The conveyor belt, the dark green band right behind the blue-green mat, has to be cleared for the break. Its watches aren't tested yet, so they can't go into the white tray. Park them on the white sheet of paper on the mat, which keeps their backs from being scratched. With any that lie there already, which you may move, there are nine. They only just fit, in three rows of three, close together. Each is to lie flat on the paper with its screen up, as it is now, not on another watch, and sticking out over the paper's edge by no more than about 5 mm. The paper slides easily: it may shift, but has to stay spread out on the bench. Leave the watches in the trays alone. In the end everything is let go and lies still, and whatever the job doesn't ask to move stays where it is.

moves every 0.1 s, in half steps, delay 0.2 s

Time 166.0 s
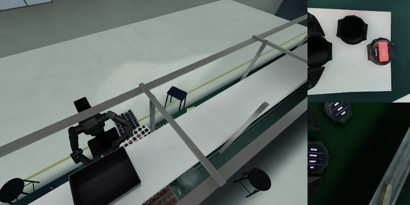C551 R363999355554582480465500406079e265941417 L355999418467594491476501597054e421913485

R500500500500500500478 L500500500500500500511
R500500500500500500492 L500500500500500500505
R500500500500500500494
R500500500500500500494
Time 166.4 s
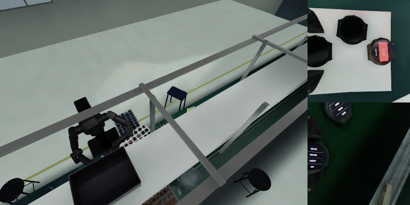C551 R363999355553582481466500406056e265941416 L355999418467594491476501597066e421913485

R500500500500500500494
R500500500500500500504 L500488500
L500476500
R499484502 L518478497500492500500
R497468503 L539488495500484500500
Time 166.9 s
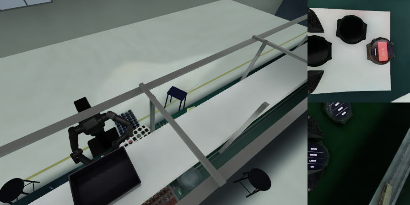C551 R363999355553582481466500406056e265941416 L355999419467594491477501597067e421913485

R488466521498510499500 L577494491500470500508
R474476540498520499500 L603494490500458500508
R459482586502530499500 L629480487501448498510
R444480607502538499500e490544637 L635464487500444500506
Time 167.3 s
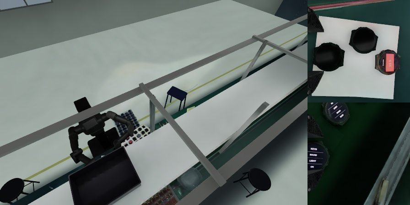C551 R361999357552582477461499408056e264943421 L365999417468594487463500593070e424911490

R440490622503544497500e493534667 L638456484498444499500e514496560
R437500623505546497500 L638456484498444499500e508500550
R436508629507544498500 L633476486500444500500
R434506629504544499500 L639492486500444500500
